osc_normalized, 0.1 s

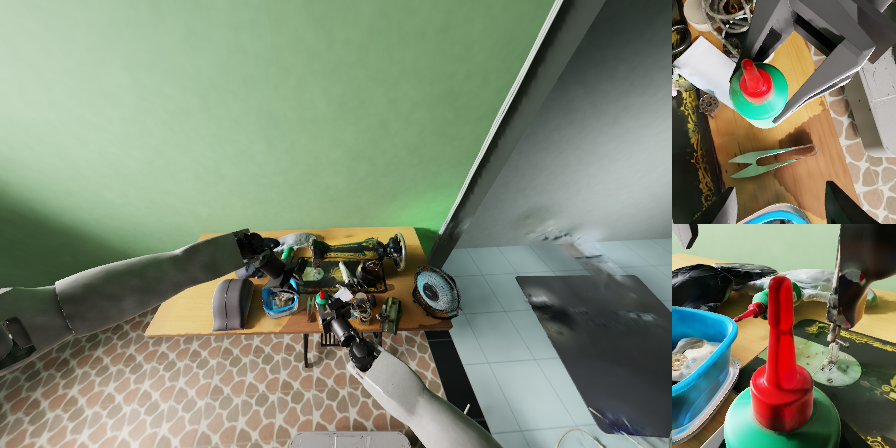R 493 104 88, 82 55 -14, 55 -83 0, 42. L 497 179 167, -15 -56 -82, -97 24 1, 42. Base. Camera 156 61 788, 71 0 -70, 0 -100 0

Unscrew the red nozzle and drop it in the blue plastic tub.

[-0.037, -0.008, -0.023, 0.001, -0.005, 0.036, 1.00, -0.007, -0.043, -0.005, -0.008, 0.001, -0.107, 0.06, 0.000, 0.000, 0.000]
